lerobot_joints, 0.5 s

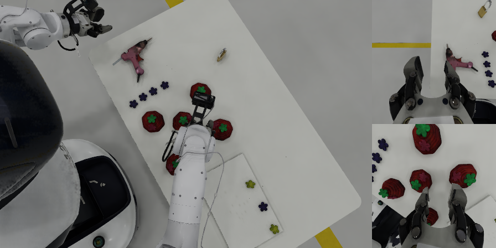R joints -34 -67 30 -87 -47 10 67, 455 -31 80, 31 29 -91, 67 -74 0, 45. L joints 127 -30 -104 -117 29 15 -6, 356 434 152, 82 2 -58, 2 -100 0, 55. Camera 306 -177 1107, 10 17 -98, 86 -52 0
{"right_j1.pos": -34.5, "right_j2.pos": -66.6, "right_j3.pos": 29.7, "right_j4.pos": -86.9, "right_j5.pos": -47.2, "right_j6.pos": 9.8, "right_j7.pos": 66.6, "right_grip.pos": 37, "left_j1.pos": 126.6, "left_j2.pos": -30.2, "left_j3.pos": -104.2, "left_j4.pos": -116.7, "left_j5.pos": 29.3, "left_j6.pos": 14.6, "left_j7.pos": -6.4, "left_grip.pos": 45}

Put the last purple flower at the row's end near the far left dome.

{"right_j1.pos": -36.7, "right_j2.pos": -56.3, "right_j3.pos": 34.0, "right_j4.pos": -90.2, "right_j5.pos": -43.1, "right_j6.pos": 4.9, "right_j7.pos": 64.4, "right_grip.pos": 38, "left_j1.pos": 126.6, "left_j2.pos": -30.2, "left_j3.pos": -104.2, "left_j4.pos": -116.7, "left_j5.pos": 29.3, "left_j6.pos": 14.6, "left_j7.pos": -6.4, "left_grip.pos": 46}
